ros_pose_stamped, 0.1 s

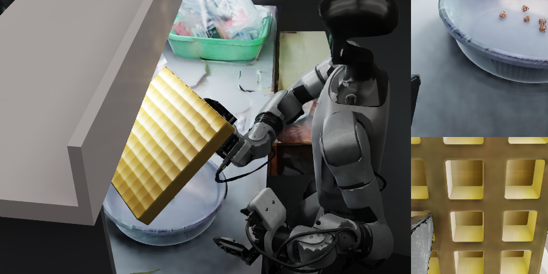R 278 126 279, 41 46 79, -53 -58 62, 54. L 163 284 159, 89 -35 -28, -36 -93 2, 82. Camera -7 999 917, 23 -76 -60, -96 -29 0
right_pose: {position: {x: 0.2783, y: 0.1256, z: 0.2791}, orientation: {x: 0.116, y: 0.305, z: 0.881, w: 0.341}}
right_gripper: {position: 0.0537}
left_pose: {position: {x: 0.1625, y: 0.2836, z: 0.1587}, orientation: {x: 0.788, y: -0.141, z: 0.588, w: 0.117}}
left_gripper: {position: 0.0818}

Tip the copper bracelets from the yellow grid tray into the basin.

right_pose: {position: {x: 0.2767, y: 0.1395, z: 0.2886}, orientation: {x: 0.139, y: 0.376, z: 0.858, w: 0.321}}
right_gripper: {position: 0.0128}
left_pose: {position: {x: 0.1625, y: 0.2836, z: 0.1588}, orientation: {x: 0.788, y: -0.141, z: 0.588, w: 0.117}}
